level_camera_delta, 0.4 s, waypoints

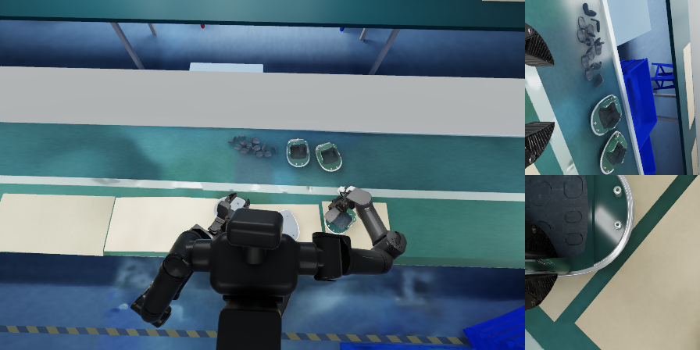R 411 1444 314, -3 100 0, -68 -2 73, 16. L -98 1199 318, 42 50 76, 89 -6 -45, 61. Camera 1506, 0 94 34, 100 0 0

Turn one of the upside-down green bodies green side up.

R510510497500499497484 L500500500500500500501
